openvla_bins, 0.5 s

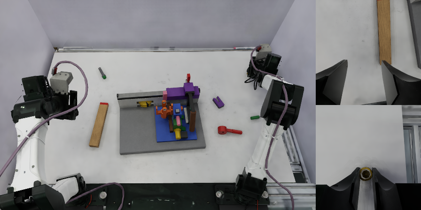R 468 -178 1181, -1 -48 88, 100 -1 1, 19. L -330 21 870, 11 -14 98, 99 14 -9, 56. Camera 954, 0 -52 -86

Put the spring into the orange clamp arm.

81 133 78 120 125 129 0 128 128 128 128 128 128 161
